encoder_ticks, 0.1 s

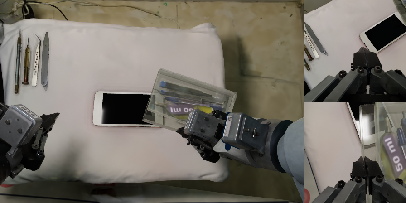R joints -66 60 15 113 -29 -40 -75, 350 -110 70, 16 46 -87, 95 -32 1, 3. L joints -2 -18 76 -131 -80 20 -32, 373 125 151, 53 -37 -76, -58 -82 0, 0. Camera 301 -2 701, 17 -8 -98, -2 -100 8
1296,2726,2223,3333,1719,1591,1196,3,2030,1847,2910,552,1134,2275,1681,0

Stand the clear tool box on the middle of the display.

1360,2736,2141,3315,1715,1590,1186,0,2030,1847,2910,552,1134,2275,1681,0
